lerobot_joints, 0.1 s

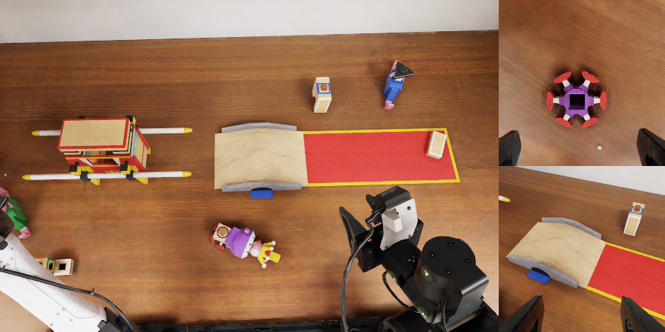R joints 23 19 25 -31 0 0, 211 -158 215, 83 35 -43, 39 -92 0, 51. L joints 44 144 132 -63 4 18, 397 632 65, 22 13 -97, 44 -90 -1, 76. Camera 66 30 793, 36 -1 -93, -3 -100 0
{"right_j1.pos": 23.1, "right_j2.pos": 18.8, "right_j3.pos": 25.0, "right_j4.pos": -31.3, "right_j5.pos": 0.4, "right_j6.pos": -0.1, "right_grip.pos": 54, "left_j1.pos": 44.0, "left_j2.pos": 143.9, "left_j3.pos": 132.4, "left_j4.pos": -62.8, "left_j5.pos": 4.1, "left_j6.pos": 18.3, "left_grip.pos": 82}

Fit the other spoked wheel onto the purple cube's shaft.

{"right_j1.pos": 23.1, "right_j2.pos": 18.8, "right_j3.pos": 25.0, "right_j4.pos": -31.3, "right_j5.pos": 0.4, "right_j6.pos": -0.1, "right_grip.pos": 55, "left_j1.pos": 44.5, "left_j2.pos": 146.6, "left_j3.pos": 133.1, "left_j4.pos": -61.1, "left_j5.pos": 5.1, "left_j6.pos": 18.8, "left_grip.pos": 83}
